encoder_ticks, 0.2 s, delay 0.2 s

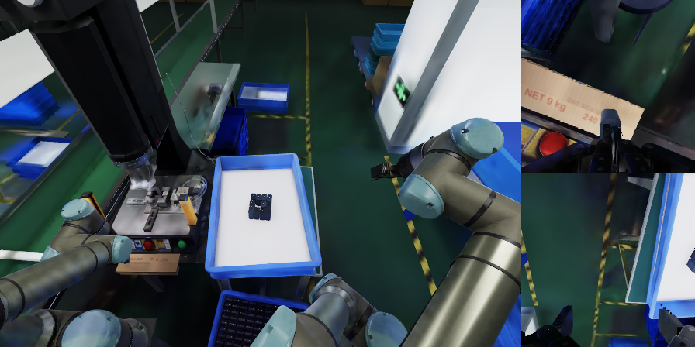R joints 45 -127 111 -95 -70 -40, 376 -438 444, 47 2 -88, -1 100 2, 88. L joints 87 -100 146 -137 -91 -23, 301 504 67, 0 0 -100, -37 93 0, 4. Camera -115 -68 997, 67 2 -74, 1 -100 -1
2565,602,3312,965,1252,1590,88,3043,909,3715,488,1018,1784,4

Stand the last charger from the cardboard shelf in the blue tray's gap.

2565,602,3312,965,1252,1590,88,3033,895,3708,507,1018,1774,0
